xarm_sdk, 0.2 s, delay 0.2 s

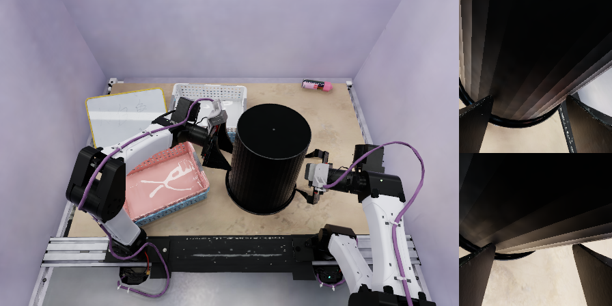R 190 -202 188, 37 83 -42, 87 -15 47, 93. L 244 1 183, -31 -93 -18, -86 20 47, 89. Camera -110 11 857, 48 -1 -87, 0 -100 0
right.set_servo_cartesian([189.6, -201.8, 188.4, 132.0, -51.1, 121.0])
right.set_gripper_position(848)
left.set_servo_cartesian([243.7, 1.4, 183.2, 110.8, -60.0, -36.5])
left.set_gripper_position(812)

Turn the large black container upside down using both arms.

right.set_servo_cartesian([184.0, -195.1, 171.9, 117.3, -46.6, 130.9])
right.set_gripper_position(844)
left.set_servo_cartesian([235.6, -38.8, 165.0, 120.7, -68.2, -57.2])
left.set_gripper_position(808)
